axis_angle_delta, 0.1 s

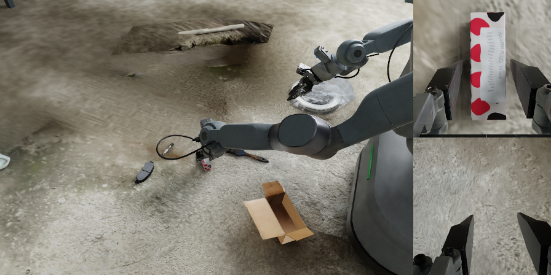R 371 -272 185, 57 5 -82, 9 -100 0, 40. L 609 77 16, 28 -30 -91, -73 -68 0, 43. Camera 261 808 993, 29 -63 -72, -91 -42 0

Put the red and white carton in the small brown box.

right position: 0.0 0.0 0.0; gripper: 4.0
left position: 0.0 0.0 0.0; rotation: 0.27 0.75 0.61 0.1; gripper: 3.6
